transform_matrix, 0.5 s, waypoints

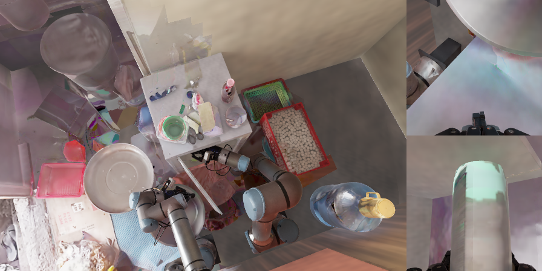R 571 111 448, 65 75 -13, -76 65 0, 64. L 313 182 388, -18 -84 -51, 85 13 -52, 1. Camera 266 142 1705, 25 -9 -96, -31 -95 0
right matrix: -0.087 -0.757 0.648 0.571 -0.103 0.654 0.750 0.111 -0.991 -0.002 -0.135 0.448; gripper: 0.064
left matrix: -0.501 0.845 -0.184 0.313 0.528 0.130 -0.840 0.182 -0.686 -0.518 -0.511 0.388; gripper: 0.001

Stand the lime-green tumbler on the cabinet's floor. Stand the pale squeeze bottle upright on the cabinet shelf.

right matrix: -0.092 -0.757 0.647 0.577 -0.103 0.653 0.750 0.119 -0.990 0.003 -0.138 0.442; gripper: 0.025
left matrix: -0.502 0.844 -0.186 0.312 0.528 0.129 -0.839 0.182 -0.685 -0.520 -0.511 0.387
